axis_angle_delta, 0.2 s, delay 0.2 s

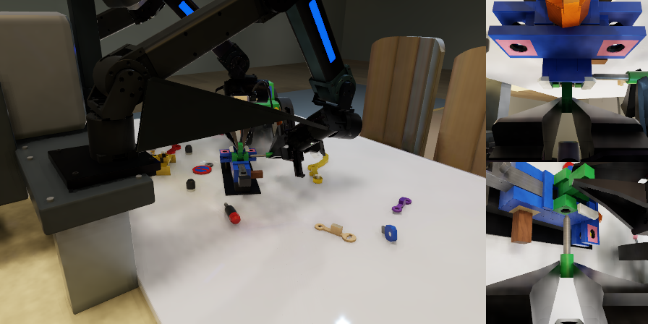R 407 -134 76, -11 79 -61, 36 60 71, 13. L 339 -94 99, -42 -68 -61, 85 -52 -1, 11. Camera -146 -737 383, 56 74 -37, 79 -61 0

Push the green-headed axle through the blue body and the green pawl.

right position: -0.4 0.2 0.0; rotation: 0.26 -0.93 0.26 0.1; gripper: 0.0
left gripper: 0.0
